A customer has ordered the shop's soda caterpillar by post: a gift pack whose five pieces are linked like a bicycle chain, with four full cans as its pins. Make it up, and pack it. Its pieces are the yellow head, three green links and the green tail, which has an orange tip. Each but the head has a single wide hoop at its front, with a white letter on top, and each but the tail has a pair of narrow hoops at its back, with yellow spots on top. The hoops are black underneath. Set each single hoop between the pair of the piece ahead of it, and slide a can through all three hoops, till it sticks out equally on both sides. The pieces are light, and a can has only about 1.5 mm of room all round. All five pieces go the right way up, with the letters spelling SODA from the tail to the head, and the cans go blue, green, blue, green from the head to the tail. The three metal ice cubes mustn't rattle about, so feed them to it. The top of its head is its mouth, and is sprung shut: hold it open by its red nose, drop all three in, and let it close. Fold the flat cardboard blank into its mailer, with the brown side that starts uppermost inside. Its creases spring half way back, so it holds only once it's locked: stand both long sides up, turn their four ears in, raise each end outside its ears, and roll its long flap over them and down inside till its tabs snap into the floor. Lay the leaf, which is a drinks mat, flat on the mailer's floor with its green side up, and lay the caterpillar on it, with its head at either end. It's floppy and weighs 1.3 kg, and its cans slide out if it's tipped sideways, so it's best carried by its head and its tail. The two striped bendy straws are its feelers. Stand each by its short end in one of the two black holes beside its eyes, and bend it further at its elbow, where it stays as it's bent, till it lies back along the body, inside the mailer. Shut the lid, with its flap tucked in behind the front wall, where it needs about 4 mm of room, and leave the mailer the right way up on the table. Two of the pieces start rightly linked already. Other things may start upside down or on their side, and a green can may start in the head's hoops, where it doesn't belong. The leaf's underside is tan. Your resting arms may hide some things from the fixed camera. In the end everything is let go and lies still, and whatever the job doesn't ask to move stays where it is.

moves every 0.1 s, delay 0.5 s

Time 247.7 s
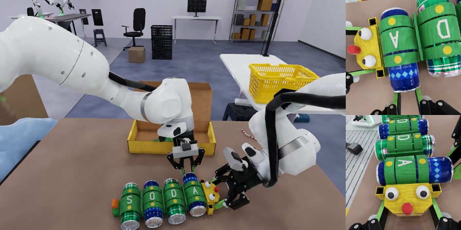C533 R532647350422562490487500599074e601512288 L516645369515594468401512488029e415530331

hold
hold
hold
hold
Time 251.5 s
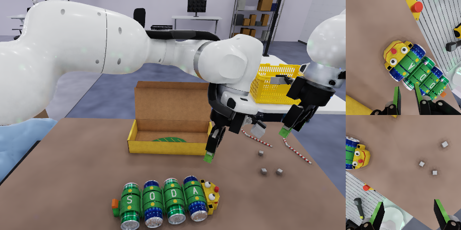C533 R593595371484599499584514552088e604514253 L529612356474594478465469412029e439535322

R502498497 L501505503502498501500
R502498497 L499497504
R502498497 L498498503
R502498497
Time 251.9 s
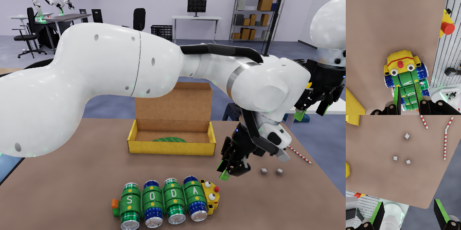C533 R605586375500600500595500532088e600513256 L538621349463593493507495400029e450541316

R502498497
R502498497
R502498498
hold
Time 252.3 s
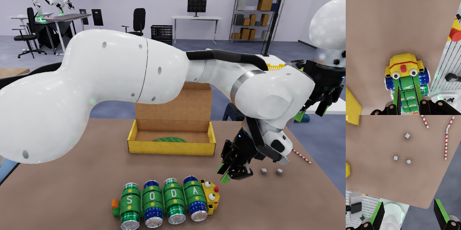C533 R605586375500600500595500532088e600513256 L538623349462592495511500401029e452543316

hold
hold
hold
R500512501498508502460 L500513501
R500523502497516503460 L499525502500499500500
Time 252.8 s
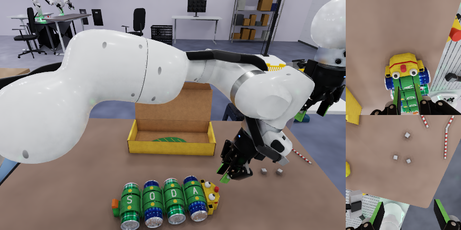C533 R605586374500600500595500532088e600513256 L538623350462592495511500401029e452543316

R500543506494526505460 L498532501
R500553508493533505462 L497528501
R499559509490536505472 L497518500
R499557509490536504481 L497514500
R499554509489535503491 L498509501
R499555509488535502500 L499505501
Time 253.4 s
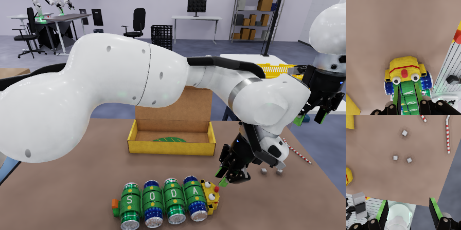C533 R605592374497600496599504514070e600513259 L538630350462592495512499401029e452543317

R499548508489530501500
R499540508491524500500
R499517505496512500500 L500500500501500500470
R498503502499503500500 L500500500501500500470
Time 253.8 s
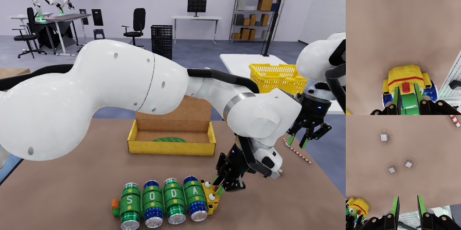C533 R606616377486598486592508461036e601511274 L536637350462592495512499401029e452544318

R498496502 L500500500500500500474
R499498500 L500500501500500500484
L500500501500500500486
L500500501500500500486
